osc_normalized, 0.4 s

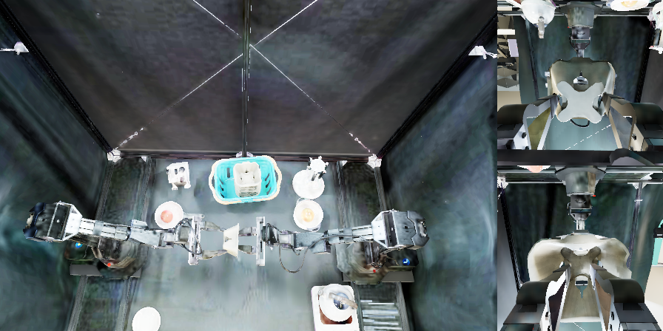R 1 32 248, 0 100 -3, -100 0 0, 23. L 0 59 247, 0 -100 2, 100 0 -1, 55. Camera -223 -3 1254, 44 -1 -90, 2 -100 2

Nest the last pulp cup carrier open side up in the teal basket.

[0.001, -0.001, -0.001, -0.003, 0.003, -0.004, 0.14, -0.001, 0.001, -0.002, 0.000, 0.000, 0.000, 0.32]
